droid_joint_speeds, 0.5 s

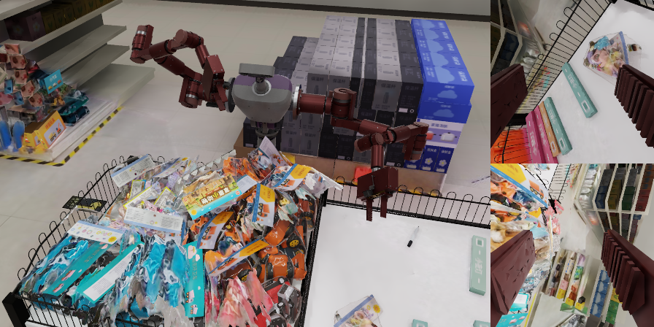R joints 81 66 1 -82 102 60 -58, 540 -42 670, 69 53 -49, 39 30 87, 46. L joints -41 24 -5 -103 -54 59 7, 685 550 379, 83 8 -55, -41 -57 -71, 60. Camera 1900 389 1377, -80 -20 -56, -25 97 0

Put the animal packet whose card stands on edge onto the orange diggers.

[0.16, -0.01, -0.22, -0.19, -0.13, 0.14, 0.82, 0.50, 0.00, 0.00, 0.00, 0.00, 0.00, 0.00, 0.00, 0.35]
